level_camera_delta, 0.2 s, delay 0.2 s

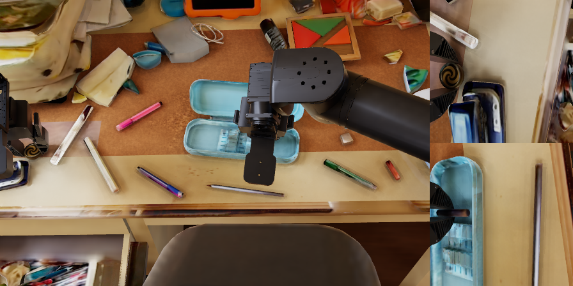R 51 834 558, 5 94 34, -99 0 14, 9. L -407 844 548, -2 99 17, -99 0 -14, 34. Camera 860, -4 84 54, 100 5 0

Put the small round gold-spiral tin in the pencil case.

R499501499500500500515 L525444503500502500493
